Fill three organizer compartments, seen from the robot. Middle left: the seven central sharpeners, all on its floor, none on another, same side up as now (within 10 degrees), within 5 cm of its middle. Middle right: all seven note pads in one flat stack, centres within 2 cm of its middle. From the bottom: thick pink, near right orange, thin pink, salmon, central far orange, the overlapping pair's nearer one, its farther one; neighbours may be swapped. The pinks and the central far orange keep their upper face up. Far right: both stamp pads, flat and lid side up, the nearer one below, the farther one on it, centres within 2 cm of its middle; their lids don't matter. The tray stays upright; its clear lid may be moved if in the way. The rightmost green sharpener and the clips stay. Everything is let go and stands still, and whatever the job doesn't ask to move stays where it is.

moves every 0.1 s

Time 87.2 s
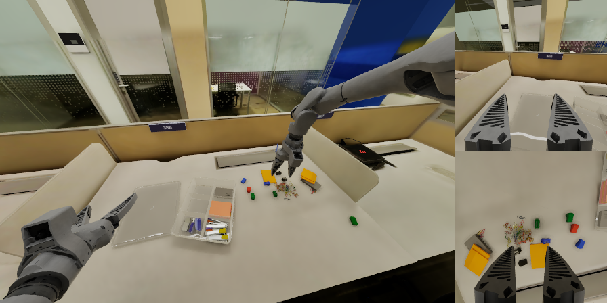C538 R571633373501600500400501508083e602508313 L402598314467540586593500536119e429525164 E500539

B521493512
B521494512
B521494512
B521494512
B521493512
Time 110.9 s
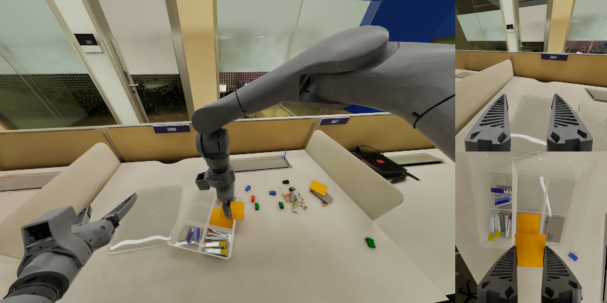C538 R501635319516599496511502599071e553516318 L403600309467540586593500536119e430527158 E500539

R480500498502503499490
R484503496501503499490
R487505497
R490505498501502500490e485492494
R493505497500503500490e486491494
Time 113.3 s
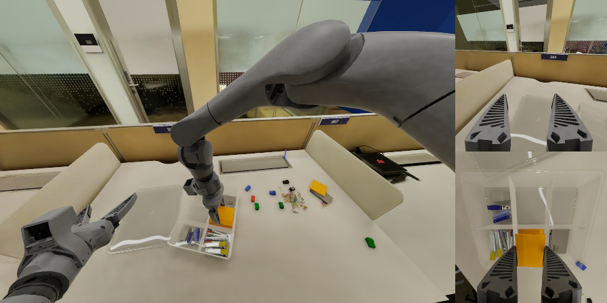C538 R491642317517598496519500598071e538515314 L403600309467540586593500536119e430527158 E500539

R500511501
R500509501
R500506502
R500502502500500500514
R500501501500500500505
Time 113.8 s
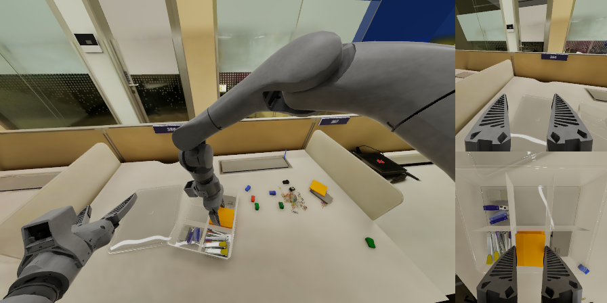C538 R491645317517598496519500598074e538517314 L403600309467540586593500536119e430527158 E500539

hold
hold
hold
hold
R499487500
R497474500
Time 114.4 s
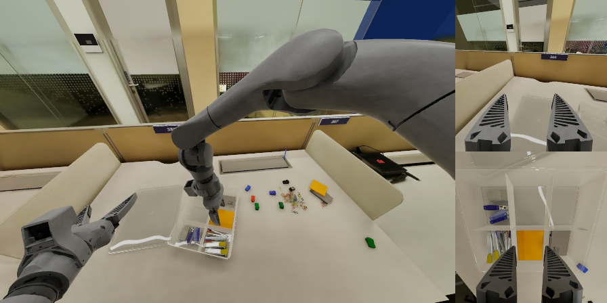C538 R491643318517598497519500598075e539516315 L403600309467540586593500536119e430527158 E500539

R510473504500497501500e518483504
R526479508499494502500e533484508
R535483510499493502500
R535488509499493502500
R535494509499493502500
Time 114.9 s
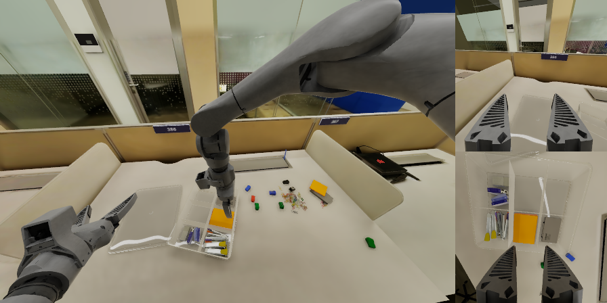C538 R504635322515599498508501600075e553509317 L403600309467540586593500536119e430527158 E500539

R534497508499494502500e533483500
R533497508498494502506e531479497
R534496511499493502506
R534496510500493502500
R535497508499493502505
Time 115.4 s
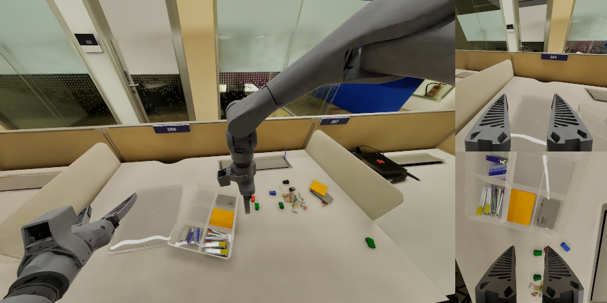C538 R522635327513599498496503600081e570503316 L403600309467540586593500536119e430527158 E500539

R535497509499494502500
R534497509499494502500
R533497509499493502500
R533497509499493502500
R533497509500494502500
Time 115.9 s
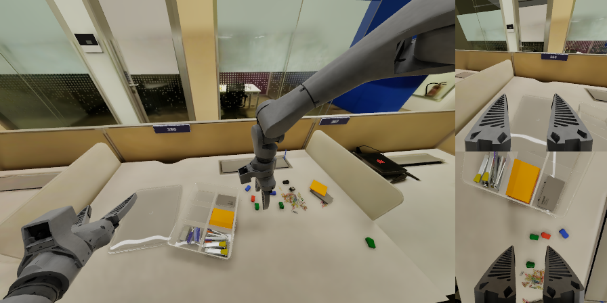C538 R540635332511599498484504599083e587499311 L403600309467540586593500536119e430527158 E500539

R533496509500494502500
R533496509500493502500
R532496510500493502500e532497481
R531496510499493502500e531499480
R532498508499494502500
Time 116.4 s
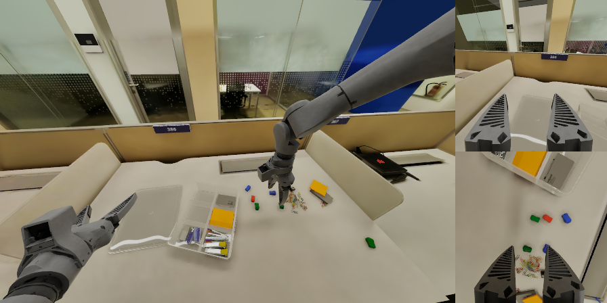C538 R558635336510599498471505596083e602497303 L403600309467540586593500536119e430527158 E500539

R532497510500494503500
R532496512500493503500
R532495513500493502500
R532496513501494502500
R533496513501494502500e526512478
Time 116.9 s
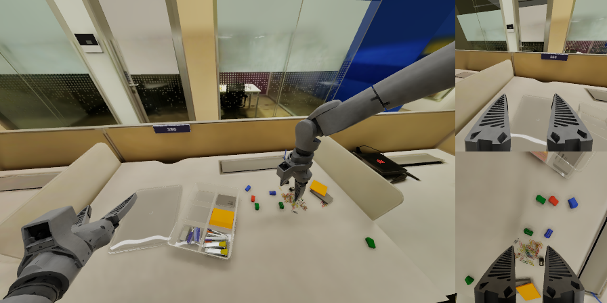C538 R575635342507600498460505591083e613496293 L403600309467540586593500536119e430527158 E500539

R533496513500493502500e528518477
R533498511500494502500
R534499510500494502500
R534497511500493502500e520520480
R535497512500493502500e520526479
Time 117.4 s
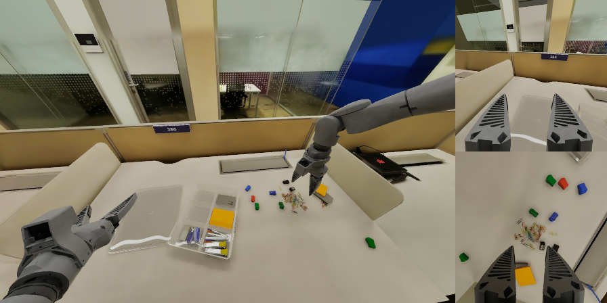C538 R593634347505600499448504585083e623504284 L403600309467540586593500536119e430527158 E500539

R534500510500495502500
R535501509500494502500
R536500509500493501500e510523488
R536500509500493501500e509527490
R536503506500495502500
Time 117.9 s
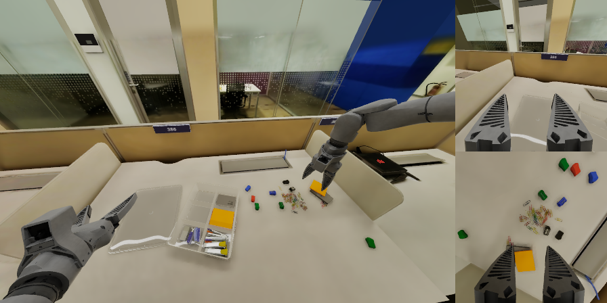C538 R610634353503600499438502579083e628514279 L403600309467540586593500536119e430527158 E500539

R536504506499494502500
R521501507500496501500
R518503505500496500500e500512502
R518504507501496500500e500513503
R522507502500497500500
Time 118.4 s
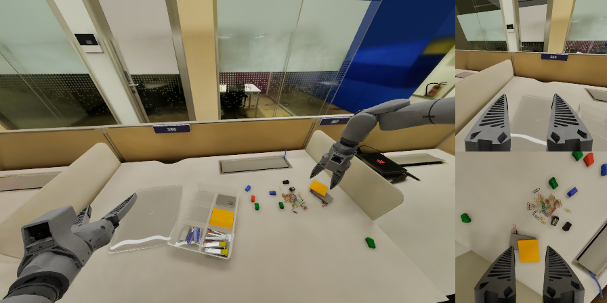C538 R622636356501600500433501574083e628519281 L403600309467540586593500536119e430527158 E500539

R516505503500497501500
R509502504
R507504503500498500500
R505505503
R505505502500498500500
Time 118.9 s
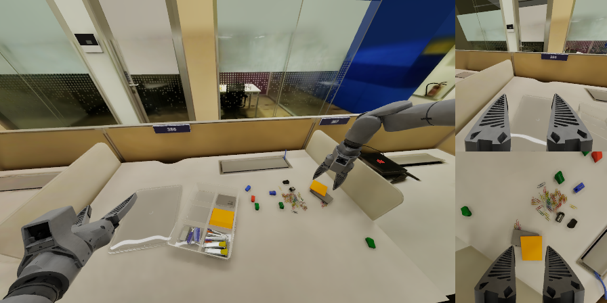C538 R626638356500600499430501572083e627522283 L403600309467540586593500536119e430527158 E500539

R504504503
R504504503501498500500
R504504503
R503503503
R503503502500499500500
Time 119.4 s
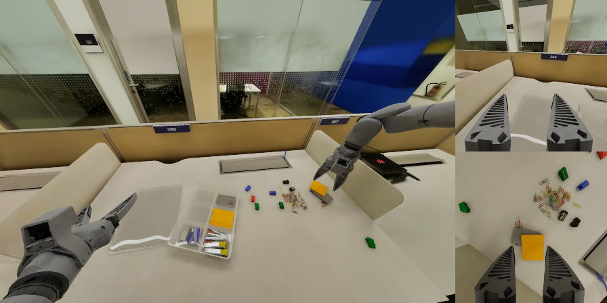C538 R628640357500600499429500571083e626523284 L403600309467540586593500536119e430527158 E500539

R501501502
R501500502
R500499503
R500498503
R499498502
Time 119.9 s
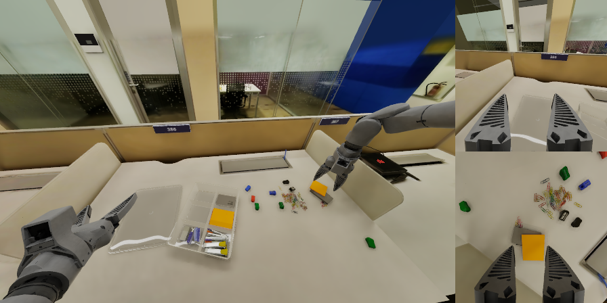C538 R628641357500600499429501570083e626524285 L403600309467540586593500536119e430527158 E500539

R499498502
R500499502
R500499502
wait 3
R504499506
R507499511
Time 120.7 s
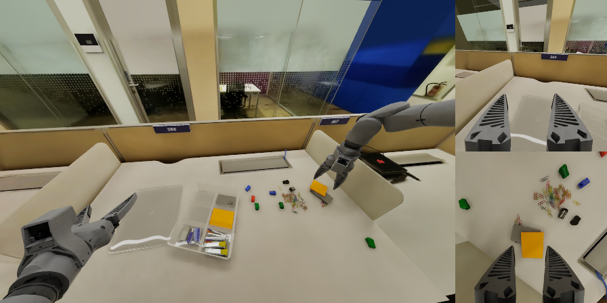C538 R630640359500600500428500570083e625524286 L403600309467540586593500536119e430527158 E500539

R506500511
R504501508
R503501506500499500500
R501501504
R501503502
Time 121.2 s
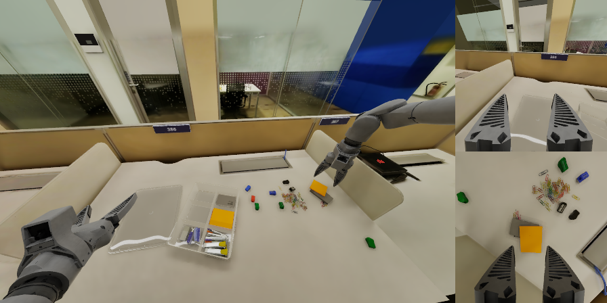C538 R632640363500600500428500569083e622526290 L403600309467540586593500536119e430527158 E500539

R501504502
R501505502
R501505502
R500505502
R499503501
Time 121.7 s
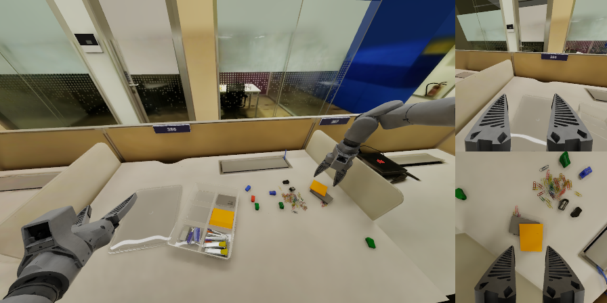C538 R633642365501600500428501569083e620529293 L403600309467540586593500536119e430527158 E500539

R498501500
R497500500
R497500500
R498500500
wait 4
R499512499
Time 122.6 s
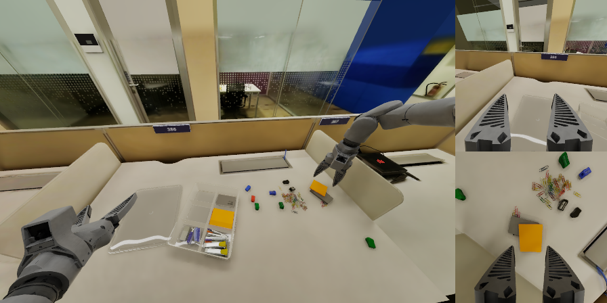C538 R632643365500600500428500569083e620530293 L403600309467540586593500536119e430527158 E500539

R498524499
R502528498
R504527498
R504519499e493517506
R504512498e494513504
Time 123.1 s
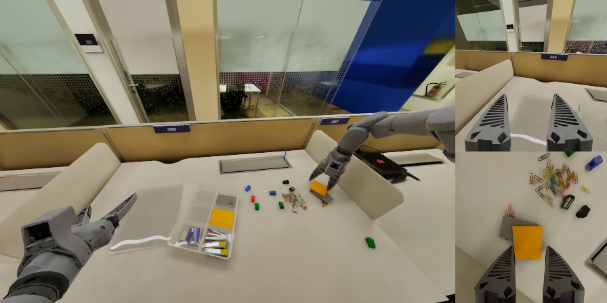C538 R631653365499600501428499569083e618536295 L403600309467540586593500536119e430527158 E500539

R505508496
R506505496
R504503498
R503502499
R503501499
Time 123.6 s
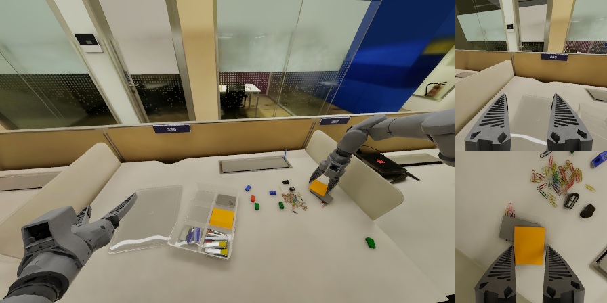C538 R631655365500600500428500569083e618537295 L403600309467540586593500536119e430527158 E500539

R503500499
R503500499499499500477
R503500499499499500477
R501501499500500499488e500499500
R499500500500500500488e502497499
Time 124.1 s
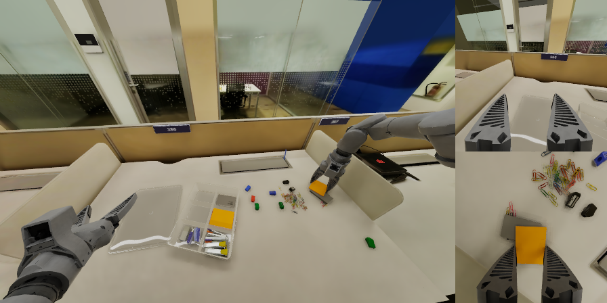C538 R632655365500600500428500569073e617537295 L403600309467540586593500536119e430527158 E500539

R500500499500500500488
R501489499
R500478499
R490464496500504499490
R477456493500509499490
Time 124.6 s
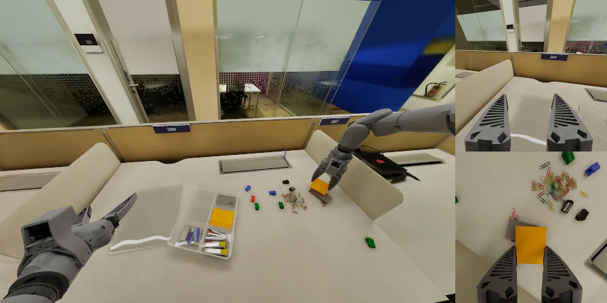C538 R629647362501600498430502571073e621530291 L403600309467540586593500536119e430527158 E500539

R468462494501509500490
R469474494501508499490
R470482492501507499490e510490482
R469486491501507499490e507494486
R469490490500507499490
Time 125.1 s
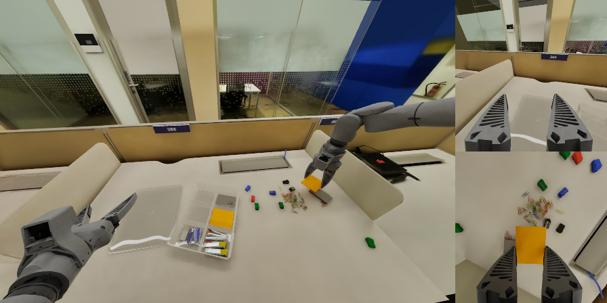C538 R611636357503600499440502580073e627521282 L403600309467540586593500536119e430527158 E500539

R469492489500507499490
R469495489500507499490
R468496488500508499490
R469497488499507498490
R469499488499507498490
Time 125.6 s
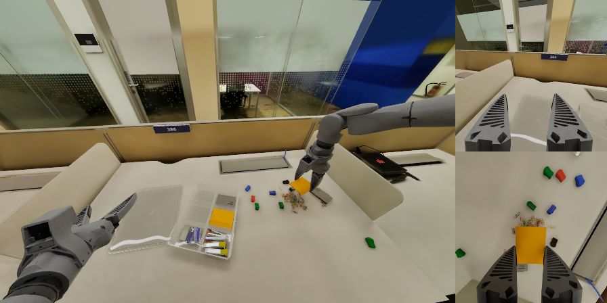C538 R594634351505600499451503587073e627517282 L403600309467540586593500536119e430527158 E500539

R468499489500507498490
R467499489500507498490e491488514
R467500490500506499490e488488517
R468500492500506498490
R467500492500506498490
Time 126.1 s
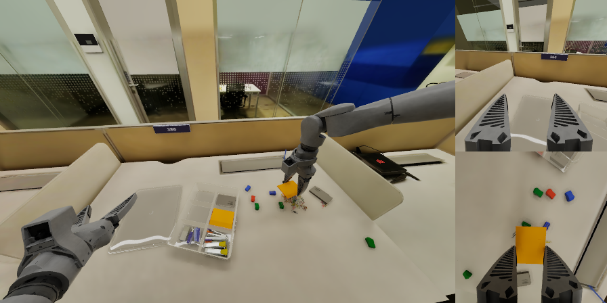C538 R577634345507600499462504592073e622513289 L403600309467540586593500536119e430527158 E500539

R467502490500506498490
R467503488500506498490
R467504488500506499490
R467504488500507499490
R466504488500507498490
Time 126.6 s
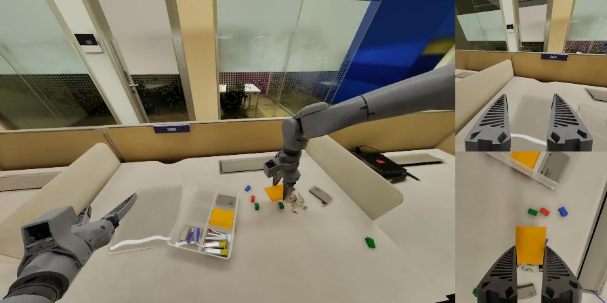C538 R560633339509600499474503596073e614514299 L403600309467540586593500536119e430527158 E500539

R466504488499506498490
R466505487499506498490
R466506487500507499490e473520524
R466506486500507499490e471522522
R465507485499507499490
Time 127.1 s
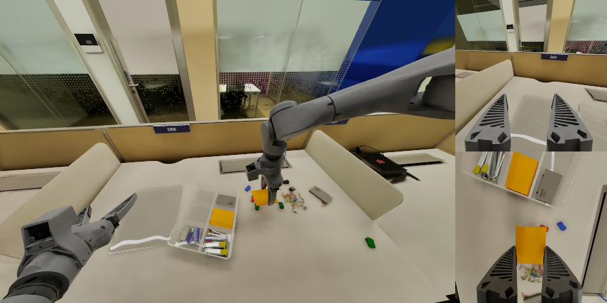C538 R543633333511599499485502599073e600520310 L403600309467540586593500536119e430527158 E500539

R464506487499506498490
R464506487499507498490
R463507486499507499490
R459502494501507500490
R459500496502507499490e455488511
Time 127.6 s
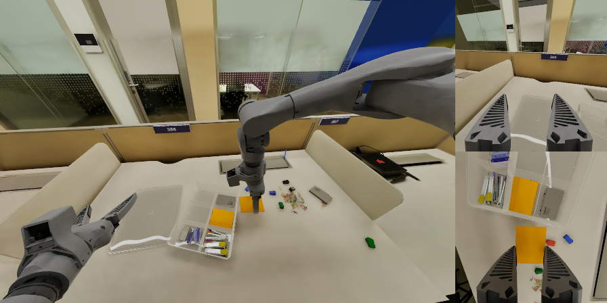C538 R527634325514599496497504600073e581522318 L403600309467540586593500536119e430527158 E500539

R459500496502507499490e455489508
R457501496502507500490
R457501495502507500490
R459503495502507500490
R462503496502506500490e459478496
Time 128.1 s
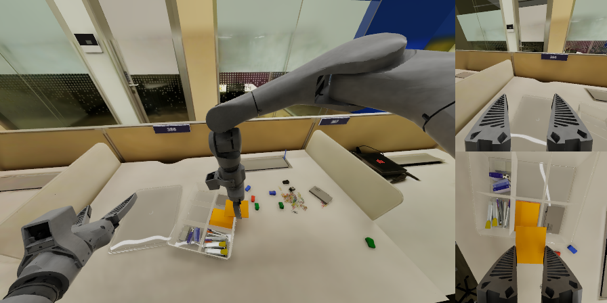C538 R511635319517598496508503600073e561518319 L403600309467540586593500536119e430527158 E500539

R466503497502506501490e463475494
R468500500503505502490
R475500502502504501490
R480504503501503501490
R484506502501503501490e482491494
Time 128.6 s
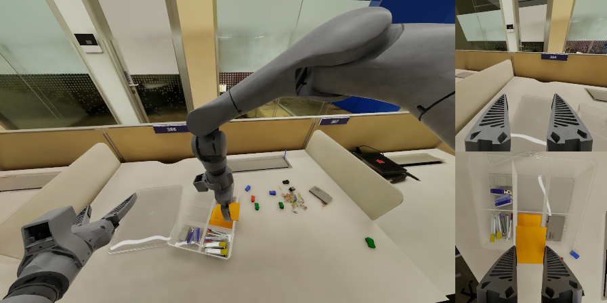C538 R502635317518598496514501599073e550512317 L403600309467540586593500536119e430527158 E500539

R486507500501503501490e483489494
R483503502501503502490
R484504502501503502490
R486505501501503502490
R486505502
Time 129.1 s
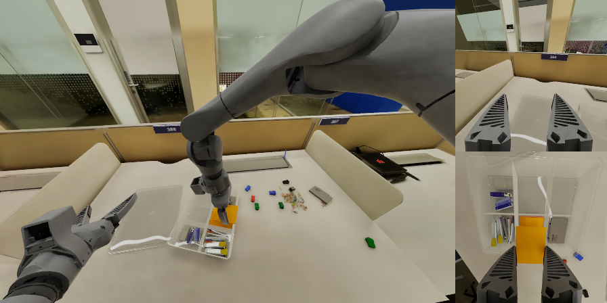C538 R499637316518598497516501599073e545509316 L403600309467540586593500536119e430527158 E500539

R486504503
R487504503
R489503503
R491503503
R491502503
R491502503
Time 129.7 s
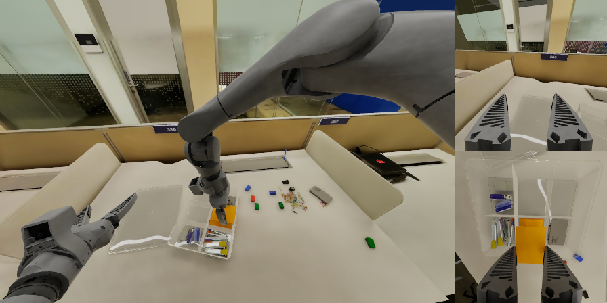C538 R498638316518598497516500599073e544510315 L403600309467540586593500536119e430527158 E500539

R491502503
R494502502
R497501501
hold
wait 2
R499505501500501500490
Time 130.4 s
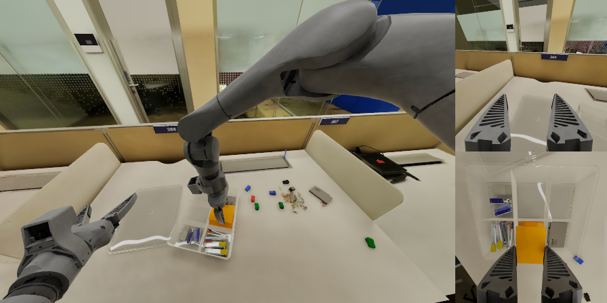C538 R496638317517599497518500598073e543510315 L403600309467540586593500536119e430527158 E500539

R498509501
R499510499
R499510499
R500510500
R500511501
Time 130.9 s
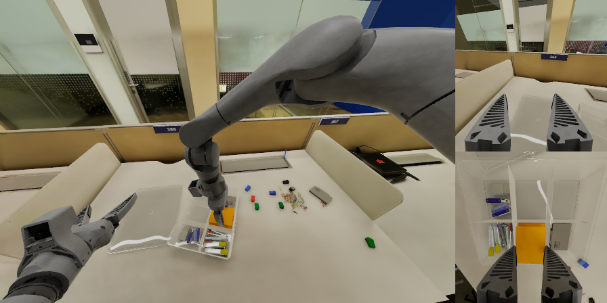C538 R496643316516599496519501598073e543514316 L403600309467540586593500536119e430527158 E500539

R500508502
R500506502
R500503502500500500514
R500501501500500500505
hold
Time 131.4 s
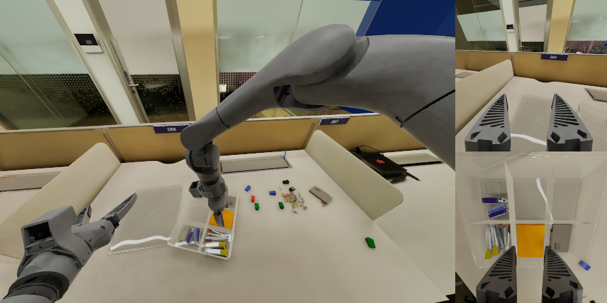C538 R496645317516599496519500598076e542515316 L403600309467540586593500536119e430527158 E500539

hold
hold
hold
R499487501
R497474501
R510473504501502500500
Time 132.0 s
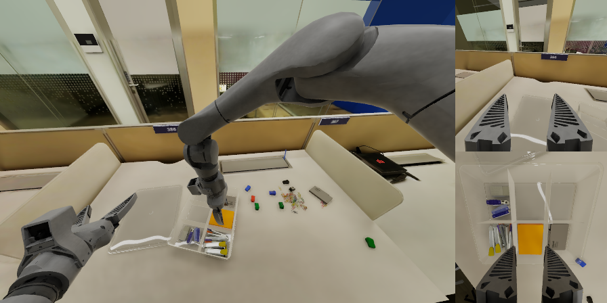C538 R496640317516599496519500598076e544512315 L403600309467540586593500536119e430527158 E500539

R527480507501505500500
R534483510502506501500
R535489511502506502500
R536495511502506502500
R536498511501506501500
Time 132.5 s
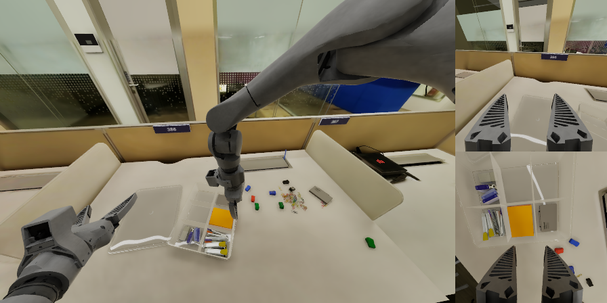C538 R512635321515599497529499596076e560503316 L403600309467540586593500536119e430527158 E500539

R535497511501506501500
R536498511502506501500
R536498511502506502500
R535498511502506502500
R535498511501506502500
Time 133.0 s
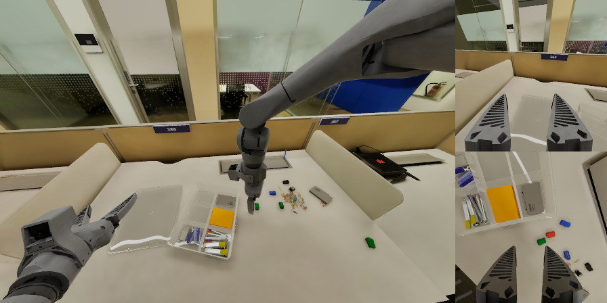C538 R530635326513599497539497592076e578501315 L403600309467540586593500536119e430527158 E500539

R534498511501506502500
R534498509501506502500
R535498508501506501500
R534497508501506502500
R534497509501506502500e536506484
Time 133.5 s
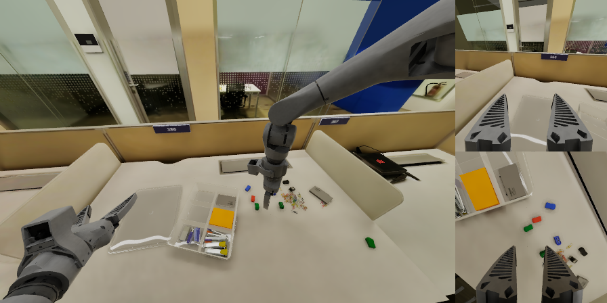C538 R548635331510599498549496587076e595501309 L403600309467540586593500536119e430527158 E500539

R535498508501506502500e535508483
R536499507500506501500
R535499507500506501500
R535498509501506502500
R535498509501507502500
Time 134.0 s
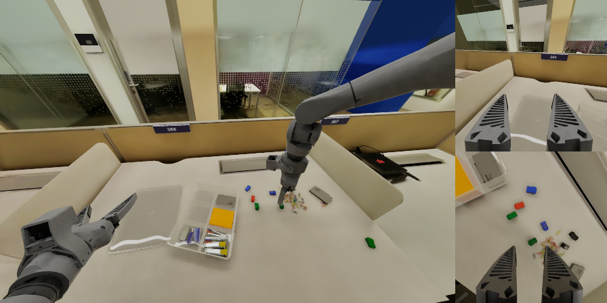C538 R566635335508600498558497582076e609504300 L403600309467540586593500536119e430527158 E500539

R535497509501507502500
R536497510501506501500
R536497510501506501500
R535498510501507502500
R535498510501507502500
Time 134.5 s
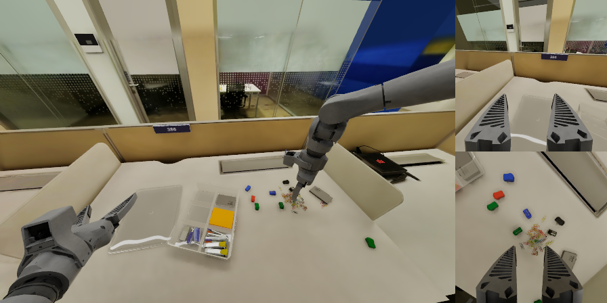C538 R583635340506600499566497575076e619507291 L403600309467540586593500536119e430527158 E500539

R535498510501506501500
R536497510501506501500
R536497510501507502500
R535497511501507502500
R534498512501506502500e507503489
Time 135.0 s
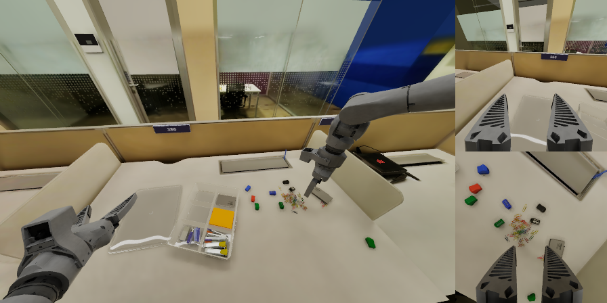C538 R602635344504600499574498567076e624509284 L403600309467540586593500536119e430527158 E500539

R535499512501506501500
R535499511501506501500
R535502511501506502500
R532504510501506502500
R528505508501505501500e505516495
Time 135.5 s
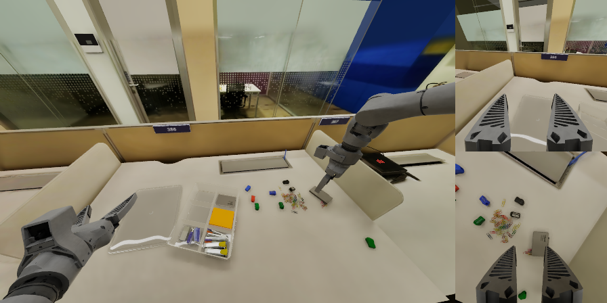C538 R619636350502600500580499559076e626512282 L403600309467540586593500536119e430527158 E500539

R522505505500504501500e504516496
R515509500499504501500
R511510500500503501500
R507509502
R506508502500502500500
